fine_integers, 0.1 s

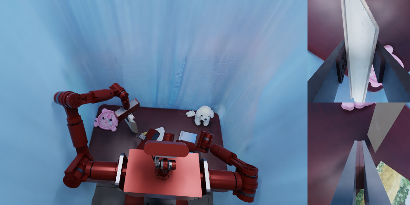R 299 168 102, 44 62 -65, 86 -50 11, 0. L 387 234 198, 6 3 -100, -68 73 -2, 24. Camera -140 38 1222, 55 3 -83, 7 -100 1
29875,16850,10161,-22054,-13477,-10961,0,38735,23411,19811,-11313,28614,39,2426

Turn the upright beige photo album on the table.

29875,16856,10158,-22049,-13486,-10962,0,40010,23628,19274,-9051,29457,-150,796
